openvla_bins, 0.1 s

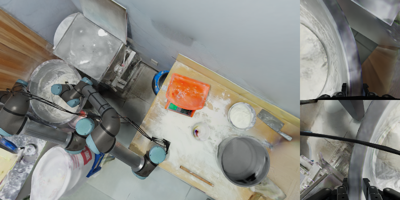R -561 -92 1487, 21 -7 98, -97 10 21, 31. L -1085 -38 1594, 13 -2 99, -99 10 13, 31. Camera 1458, 0 -8 -100

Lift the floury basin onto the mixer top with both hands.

127 128 124 129 130 128 0 129 128 128 128 130 128 1
